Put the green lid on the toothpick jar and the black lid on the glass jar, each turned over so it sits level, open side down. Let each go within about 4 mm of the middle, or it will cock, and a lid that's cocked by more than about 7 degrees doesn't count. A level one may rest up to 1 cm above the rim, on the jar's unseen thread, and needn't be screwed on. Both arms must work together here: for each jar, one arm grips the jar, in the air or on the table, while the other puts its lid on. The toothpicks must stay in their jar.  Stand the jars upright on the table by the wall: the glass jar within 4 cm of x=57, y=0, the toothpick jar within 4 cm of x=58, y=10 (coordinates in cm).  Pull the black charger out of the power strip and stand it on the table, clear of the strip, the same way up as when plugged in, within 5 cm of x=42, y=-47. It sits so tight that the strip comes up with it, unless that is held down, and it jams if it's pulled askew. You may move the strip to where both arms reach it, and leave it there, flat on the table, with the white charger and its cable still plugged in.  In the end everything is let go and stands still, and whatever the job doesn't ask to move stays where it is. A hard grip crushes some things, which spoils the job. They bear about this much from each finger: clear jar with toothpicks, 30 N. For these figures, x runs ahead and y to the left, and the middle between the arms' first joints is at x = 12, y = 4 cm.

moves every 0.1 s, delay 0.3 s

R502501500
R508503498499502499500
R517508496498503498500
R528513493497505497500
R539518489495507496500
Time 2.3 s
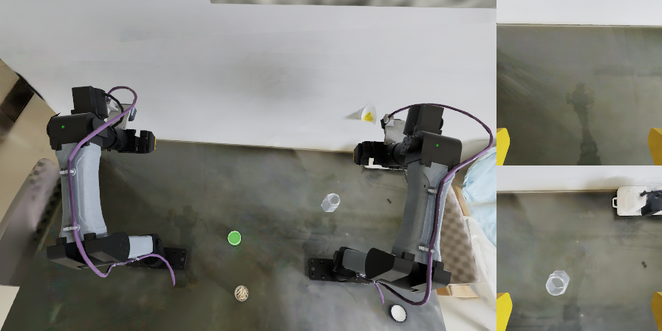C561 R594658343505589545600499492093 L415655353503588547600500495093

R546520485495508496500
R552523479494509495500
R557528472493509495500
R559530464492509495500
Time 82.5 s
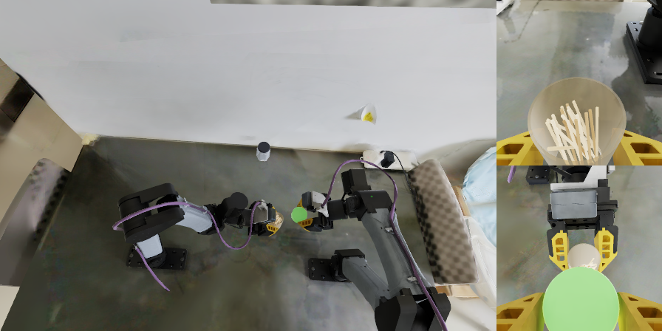C561 R538688309418556506507500600044 L526713310593536498498500400042

L504495495499505499500
L503497497
L501499498
hold
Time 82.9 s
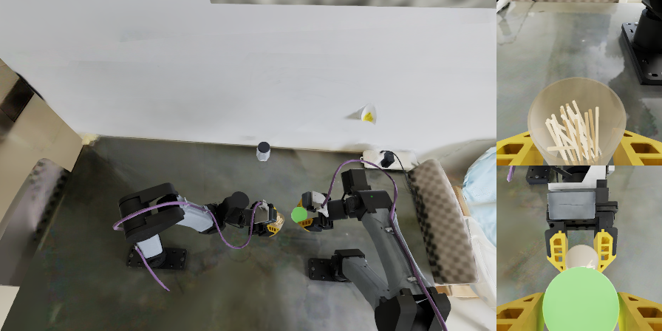C561 R538688309418556506507500600044 L527712309593536494494499400042

hold
hold
hold
R490503500
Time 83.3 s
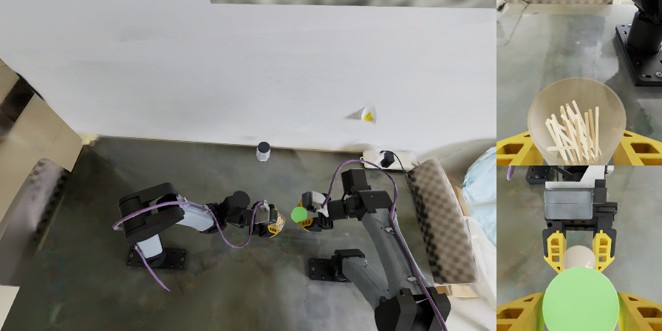C561 R538688309418556506507500600044 L527711308593536492492498400042

R480507500
R475510501
R477509507500504501490
R484505512501506501490
R487504513501506501490
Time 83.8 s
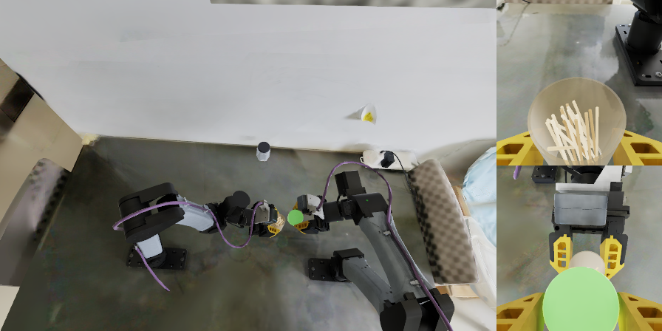C561 R533690306418557501501500600044 L527711308593536492492498400042

R488504513502506501490
R489505510502504501490
R492503509502504501490
R493501510503504501490
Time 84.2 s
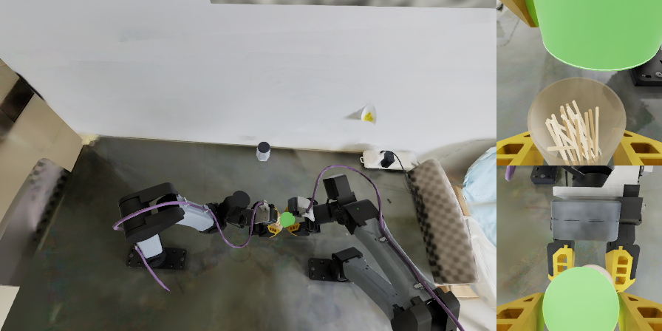C561 R528693307418557502504502600044 L527711308593536492492498400042

R493501509503503501490
R492502507502502501490
R492503507502502501490
R492503507502502501490
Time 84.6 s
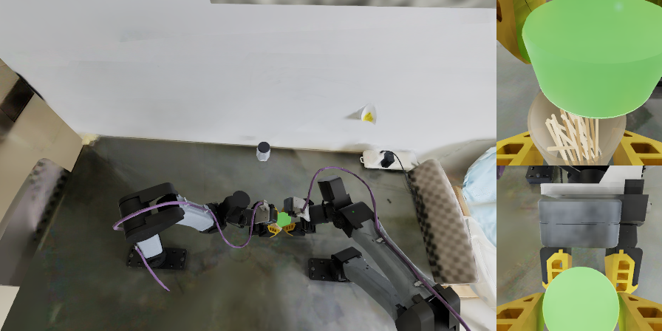C561 R526696307418557503505502600044 L527711308593536492492498400042

R494502508502503501490
R496500508502503501490
R498499508502503500490
R499499506
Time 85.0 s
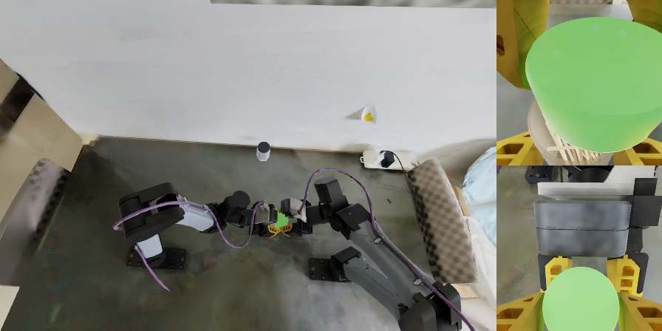C561 R524697307418557503505501600044 L527711308593536492492498400042

R499499506
R499499505
R499499505
R499499503
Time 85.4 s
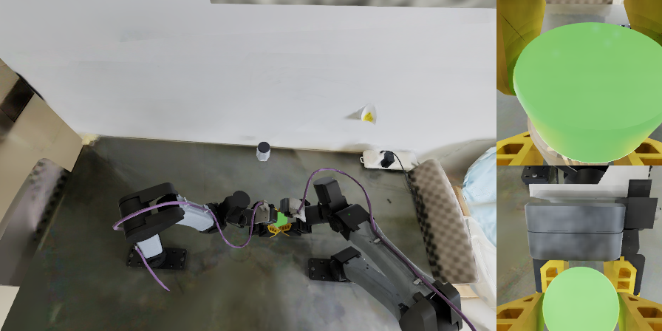C561 R524697308418557505506501600044 L527711308593536492492498400042

R499499502
hold
hold
hold
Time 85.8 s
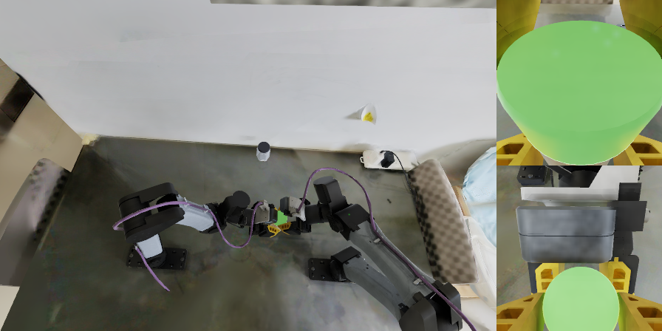C561 R524697309418557506507500600044 L527711308593536493493498400042

hold
R500501500
hold
R500504500
R500506500
R500509499
R500509499
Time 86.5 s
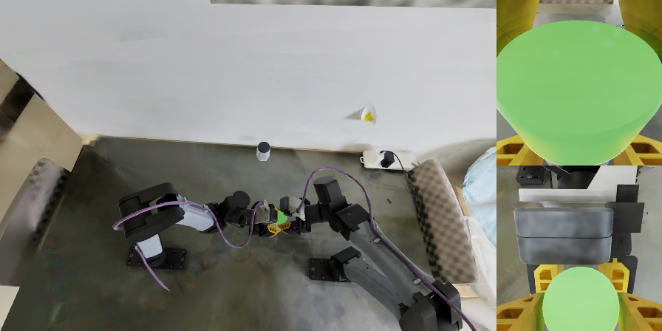C561 R524697309418557506507499600044 L527711308593536493493498400042

R500509500
R500509499
R500506499
R500503499
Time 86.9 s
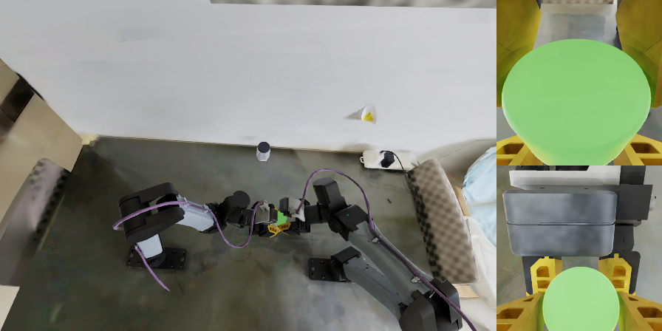C561 R524699309418557507508499600044 L527711308593536493493498400042

hold
hold
hold
R500501499499499501518
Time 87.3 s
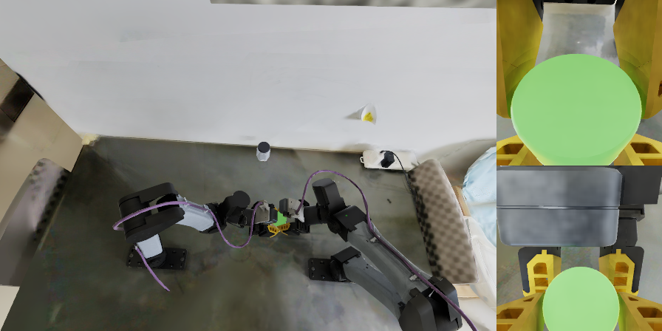C561 R524701309418557507508499600044 L527711308593536493493498400042

R500501499499499501518
R500500499499499501514
hold
R499497499
R499498499
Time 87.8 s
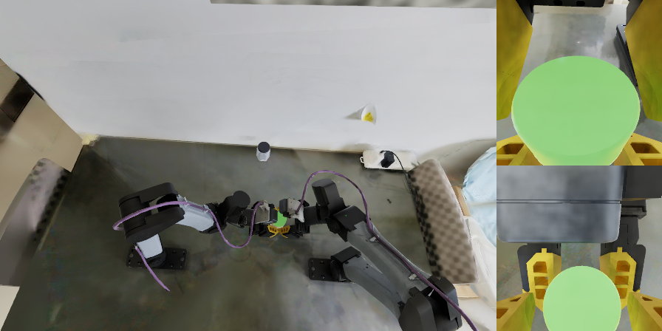C561 R524701309418557506508500600061 L527712308593536493493498400042

R499498499
hold
R513491500
R526484501
